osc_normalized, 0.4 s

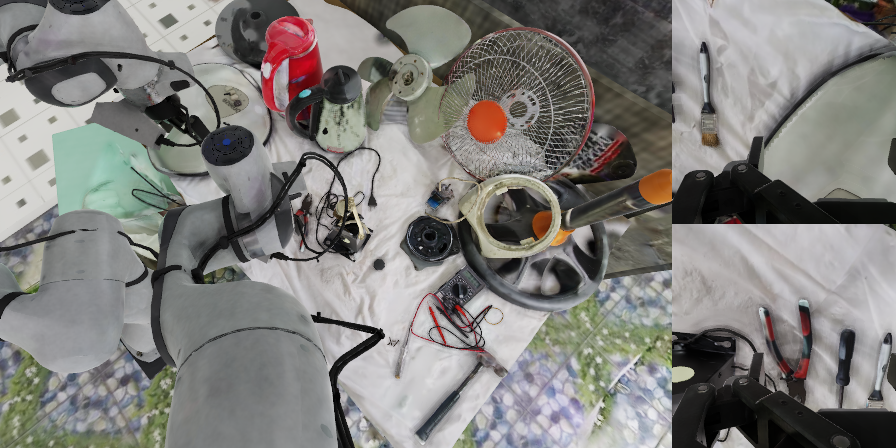R 301 210 161, 0 0 -100, -34 94 0, 88. L 294 491 208, 0 0 -100, -35 94 0, 88. Camera 241 -52 875, 21 22 -95, 71 -70 0

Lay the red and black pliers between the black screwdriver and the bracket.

done
